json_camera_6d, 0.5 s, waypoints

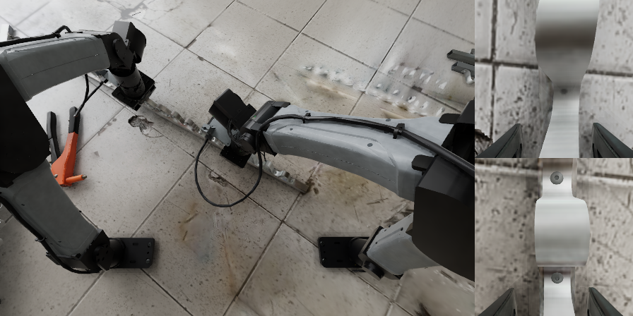R -11 -19 560, -25 15 95, 48 -84 26, 46. L -307 -182 616, -25 14 96, 50 -83 25, 46. Camera 547, -1 -30 -95
{"right": {"position": [-0.011, -0.019, 0.560], "rotation": [-0.838, -0.528, -0.137, 0.483, -0.835, 0.263], "gripper": 0.046}, "left": {"position": [-0.307, -0.182, 0.616], "rotation": [-0.828, -0.543, -0.142, 0.501, -0.829, 0.250], "gripper": 0.046}}

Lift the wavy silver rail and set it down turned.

{"right": {"position": [-0.010, -0.020, 0.559], "rotation": [-0.838, -0.528, -0.137, 0.483, -0.835, 0.263], "gripper": 0.025}, "left": {"position": [-0.307, -0.182, 0.616], "rotation": [-0.825, -0.549, -0.137, 0.506, -0.824, 0.255], "gripper": 0.025}}
